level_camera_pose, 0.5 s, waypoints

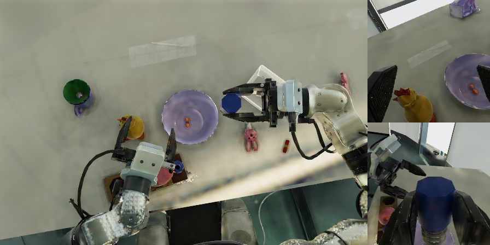R 79 579 160, -100 4 -1, -1 -16 99, 33. L -62 655 133, 16 27 95, 94 25 -23, 79. Camera 822, 0 98 22, 100 0 0
R520645290400504499499484599033 L485664283516527595594525477079

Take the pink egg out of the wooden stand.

R520645290400504499499484599000 L486663279544542579577529443081
